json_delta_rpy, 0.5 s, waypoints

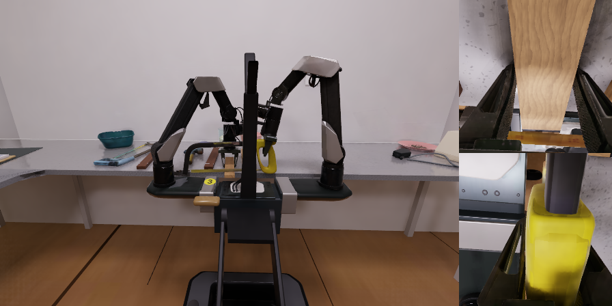R 95 -83 108, -2 20 -98, 100 4 -1, 25. L 178 73 16, -7 -1 -100, 3 -100 1, 45. Camera -787 40 389, 95 3 -31, 4 -100 0

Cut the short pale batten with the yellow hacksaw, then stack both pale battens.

{"right": {"position": {"x": 4.2, "y": -78.8, "z": 6.7}, "rotation": {"roll": 1.3, "pitch": -0.2, "yaw": -0.6}, "grip": 0.20}, "left": {"grip": 0.00}}
